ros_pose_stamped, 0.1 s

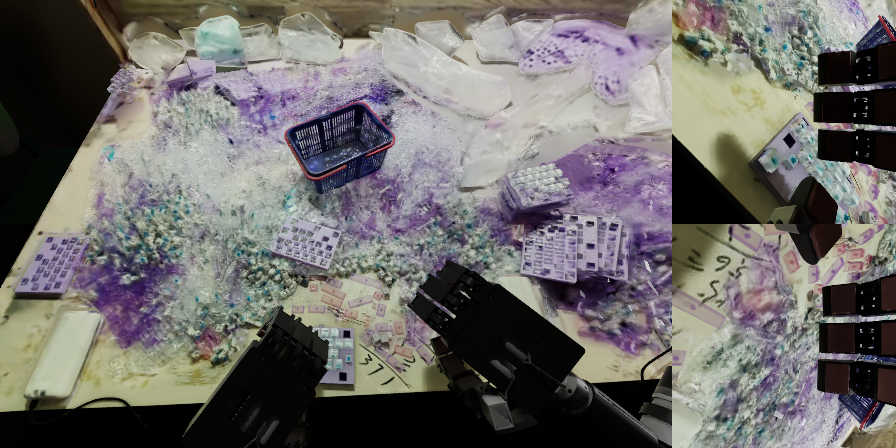R 327 -179 105, 1 85 -52, 99 5 11, 36, tips -22 92 161, -34 129 158, -38 149 132, -40 167 106. L 273 54 64, 13 -84 -53, -99 -9 -10, 31, tips -19 -100 155, -32 -131 149, -39 -149 123, -38 -168 97. Camera 215 1 619, 53 -3 -85, -3 -100 2
right_pose: {position: {x: 0.3268, y: -0.1792, z: 0.1054}, orientation: {x: -0.581, y: -0.651, z: -0.368, w: 0.321}}
right_gripper: {position: 0.0357}
right_thumb: {thumb_x: -0.0222, thumb_y: 0.0922, thumb_z: 0.1606}
right_index: {index_x: -0.0339, index_y: 0.1292, index_z: 0.1577}
right_middle: {middle_x: -0.0382, middle_y: 0.1487, middle_z: 0.1325}
right_ring: {ring_x: -0.0404, ring_y: 0.1670, ring_z: 0.1064}
left_pose: {position: {x: 0.2731, y: 0.0542, z: 0.0640}, orientation: {x: 0.630, y: -0.607, z: 0.386, w: 0.293}}
left_gripper: {position: 0.0314}
left_thumb: {thumb_x: -0.0192, thumb_y: -0.0999, thumb_z: 0.1553}
left_index: {index_x: -0.0324, index_y: -0.1310, index_z: 0.1489}
left_middle: {middle_x: -0.0393, middle_y: -0.1486, middle_z: 0.1229}
left_ring: {ring_x: -0.0384, ring_y: -0.1676, ring_z: 0.0971}

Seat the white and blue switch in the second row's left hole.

right_pose: {position: {x: 0.3268, y: -0.1792, z: 0.1053}, orientation: {x: -0.582, y: -0.651, z: -0.368, w: 0.321}}
right_gripper: {position: 0.0348}
right_thumb: {thumb_x: -0.0221, thumb_y: 0.0922, thumb_z: 0.1606}
right_index: {index_x: -0.0338, index_y: 0.1292, index_z: 0.1576}
right_middle: {middle_x: -0.0383, middle_y: 0.1484, middle_z: 0.1323}
right_ring: {ring_x: -0.0404, ring_y: 0.1671, ring_z: 0.1064}
left_pose: {position: {x: 0.2722, y: 0.0663, z: 0.0610}, orientation: {x: 0.636, y: -0.603, z: 0.386, w: 0.287}}
left_gripper: {position: 0.0305}
left_thumb: {thumb_x: -0.0197, thumb_y: -0.0996, thumb_z: 0.1558}
left_index: {index_x: -0.0324, index_y: -0.1307, index_z: 0.1486}
left_middle: {middle_x: -0.0394, middle_y: -0.1481, middle_z: 0.1226}
left_ring: {ring_x: -0.0385, ring_y: -0.1674, ring_z: 0.0970}
